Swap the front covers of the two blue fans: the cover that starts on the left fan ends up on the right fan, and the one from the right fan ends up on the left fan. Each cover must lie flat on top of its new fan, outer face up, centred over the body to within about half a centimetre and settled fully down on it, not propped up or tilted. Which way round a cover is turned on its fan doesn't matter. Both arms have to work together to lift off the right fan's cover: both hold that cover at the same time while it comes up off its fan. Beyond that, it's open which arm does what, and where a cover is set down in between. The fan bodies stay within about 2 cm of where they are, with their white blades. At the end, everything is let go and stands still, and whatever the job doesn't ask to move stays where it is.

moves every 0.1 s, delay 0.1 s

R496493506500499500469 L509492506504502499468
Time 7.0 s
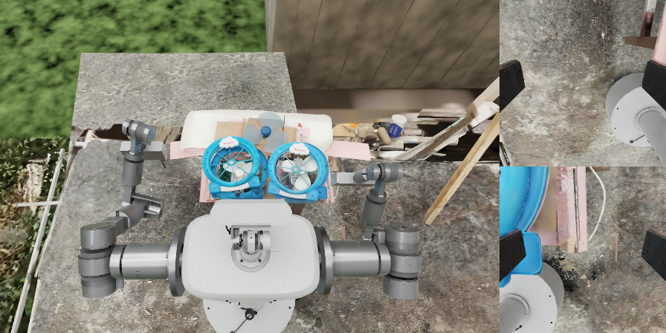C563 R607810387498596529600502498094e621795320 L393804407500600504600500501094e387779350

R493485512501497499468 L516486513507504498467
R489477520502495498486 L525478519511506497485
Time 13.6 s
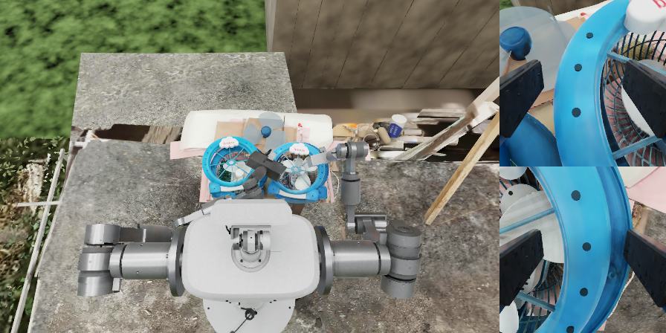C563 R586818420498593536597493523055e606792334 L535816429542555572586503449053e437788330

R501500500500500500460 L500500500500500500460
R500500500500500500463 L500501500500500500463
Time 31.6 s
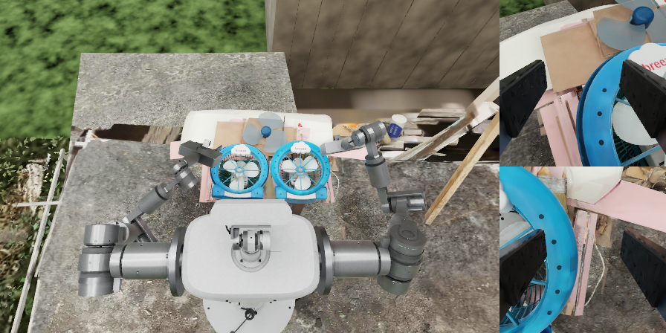C563 R598799424500592538598493516059e638773349 L461802433534564569591498458057e384791334

hold
hold
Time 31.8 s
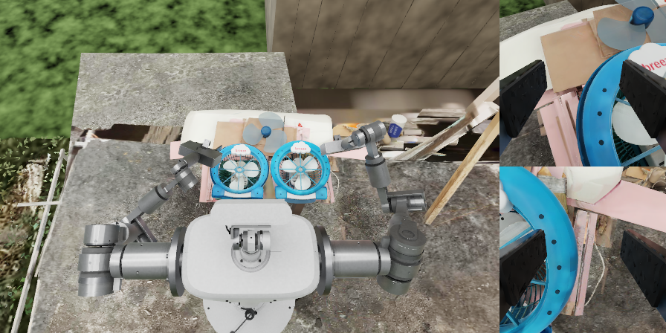C563 R598799424500592538598493516059e638773349 L461802433534564569591498458057e384791334

hold
hold
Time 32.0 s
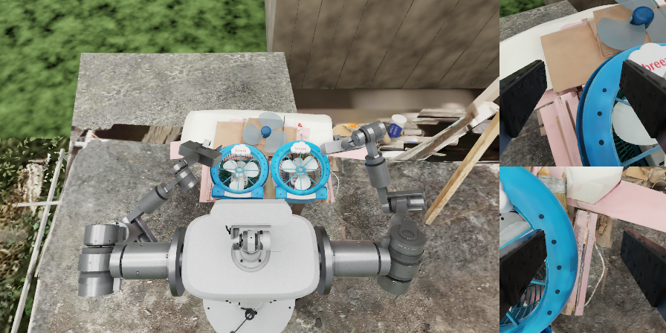C563 R598799424500592538598493516059e638773349 L461802433534564569591498458057e384791334

done
